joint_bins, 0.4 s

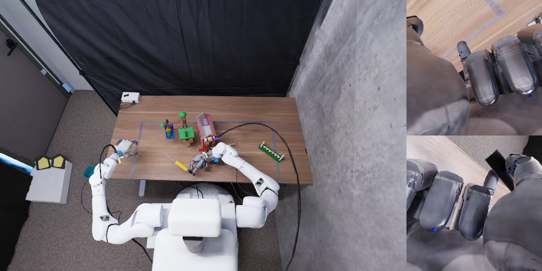R joints -29 -37 -51 -110 7 -37 57, 317 67 94, -83 39 -40, -52 -27 81, 14, tips -53 -151 231, -51 -173 231, -28 -145 135, -6 -146 132, 13 -153 122. L joints 81 49 -29 -92 43 -37 -12, 471 454 137, 25 -5 -97, 97 8 25, 48, tips -75 138 219, -75 197 220, -37 152 123, -16 154 122, 3 162 113. Camera -103 -32 1455, 46 2 -89, 1 -100 -2

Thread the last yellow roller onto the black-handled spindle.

128 128 128 128 128 128 128 0 128 128 128 128 128 128 128 128 128 128 128 128 128 128 128 113 127 137 144 128 154 113 146 128 127 128 127 129 128 128 128 128 128 128 128 128 128 128
